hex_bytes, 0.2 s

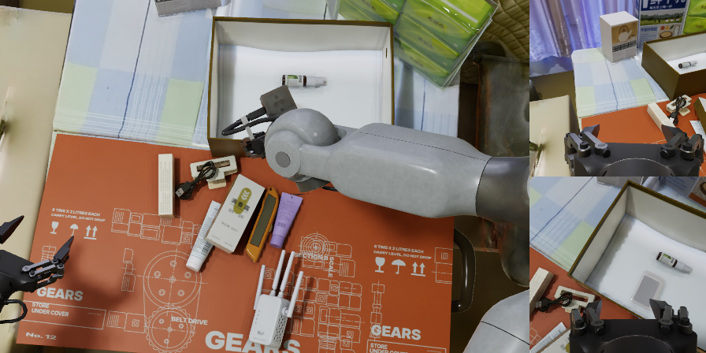R 8 1168 395, -15 92 36, 89 -4 46, 71. L -348 1107 212, 30 60 74, 93 0 -38, 89. Camera 1329, 0 97 26, 100 0 0

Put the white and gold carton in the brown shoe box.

6E76D97C17FF7B9A81323800800800800800800000
